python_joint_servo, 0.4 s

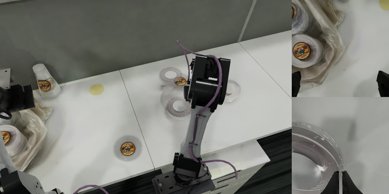R joints -32 111 71 -50 -2 -10, 290 -388 47, 1 3 -100, -37 -93 -3, 3. L joints 12 75 91 -78 6 11, 283 250 317, 46 0 -89, -1 -100 0, 90. Camera -221 4 855, 60 -20 -78, -32 -95 0
right.servo_j([-0.563, 1.941, 1.241, -0.880, -0.026, -0.182])
right.gripper.move(0.003)
left.servo_j([0.202, 1.315, 1.582, -1.361, 0.097, 0.186])
left.gripper.move(0.090)

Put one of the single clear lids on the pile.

right.servo_j([-0.564, 1.962, 1.261, -0.880, -0.025, -0.177])
right.gripper.move(0.000)
